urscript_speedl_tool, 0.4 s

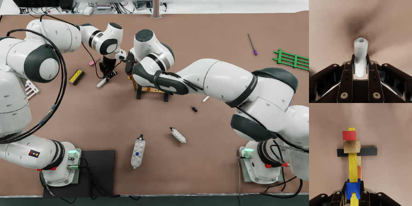R -41 906 469, -1 100 -1, 11 1 99, 25. L -307 1036 545, -32 87 -39, 77 0 -64, 22. Camera 1055, 0 94 34, 100 0 0

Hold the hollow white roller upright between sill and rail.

speedl(in_tool([-0.003, 0.000, 0.001, 0.00, -0.01, 0.02]), a=5) # right
rq_move(149) # right
speedl(in_tool([0.001, 0.002, 0.000, 0.00, 0.00, 0.00]), a=5) # left
rq_move(255) # left
